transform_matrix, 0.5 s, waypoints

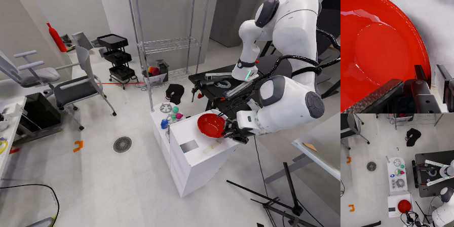R 528 454 423, 14 -41 -90, -33 84 -43, 16. Camera 911 675 951, -25 -63 -73, -93 37 0
matrix: -0.933 -0.330 0.140 0.528 -0.358 0.838 -0.411 0.454 0.018 -0.434 -0.901 0.423; gripper: 0.016

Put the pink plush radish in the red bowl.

matrix: -0.934 -0.329 0.139 0.523 -0.357 0.844 -0.401 0.462 0.015 -0.425 -0.905 0.461; gripper: 0.030
